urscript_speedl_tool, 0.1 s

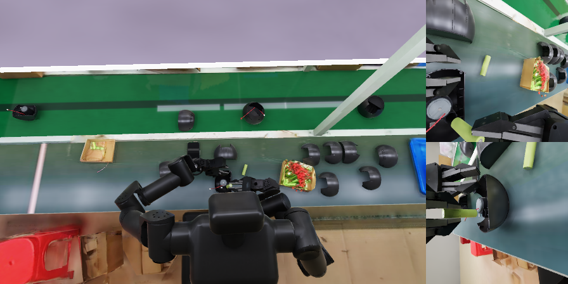R 94 1236 170, -77 63 9, -12 0 -99, 16. L 61 1291 260, 70 71 0, 1 -1 -100, 24. Camera 1369, 0 95 31, 100 0 0

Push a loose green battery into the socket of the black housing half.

speedl(in_tool([0.014, 0.001, 0.020, 0.00, 0.00, 0.00]), a=5) # right
rq_move(255) # right
speedl(in_tool([-0.011, -0.001, 0.021, 0.00, 0.00, 0.00]), a=5) # left
rq_move(199) # left
